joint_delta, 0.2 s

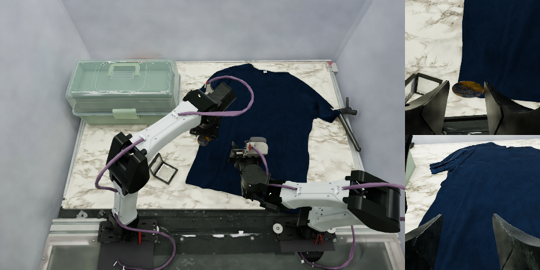R joints 68 73 24 43 68 8, 249 -95 167, 100 1 -6, 1 -100 -5, 64. L joints -48 111 103 -66 -14 -32, 299 36 146, 37 -1 -93, -20 -98 -7, 41. Camera -155 38 961, 49 0 -87, -1 -100 -1

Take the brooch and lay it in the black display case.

R437394480405432476501 L504449427524538615493
